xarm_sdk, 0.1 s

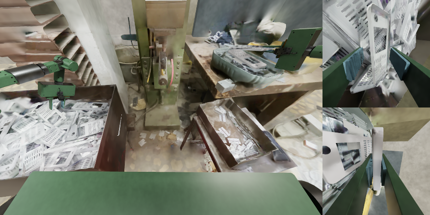R 733 -534 1018, 89 34 -29, 27 11 96, 11. L 575 652 742, -46 37 -81, -68 44 59, 50. Base. Head 0 50. Camera 138 0 1259, 64 1 -77, 1 -100 0
right.set_servo_cartesian([733.3, -533.7, 1018.2, 107.1, 0.0, 111.1])
right.set_gripper_position(112)
left.set_servo_cartesian([574.6, 652.2, 742.0, 143.7, 2.8, -124.7])
left.set_gripper_position(492)
base.move(0.0, 0.0, 0.0)
head.move(0.0, 50.1)

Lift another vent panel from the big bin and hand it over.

right.set_servo_cartesian([733.5, -533.7, 1018.5, 107.1, -0.1, 111.1])
right.set_gripper_position(494)
left.set_servo_cartesian([573.7, 651.4, 741.2, 143.8, 3.2, -124.6])
left.set_gripper_position(493)
head.move(0.0, 49.9)
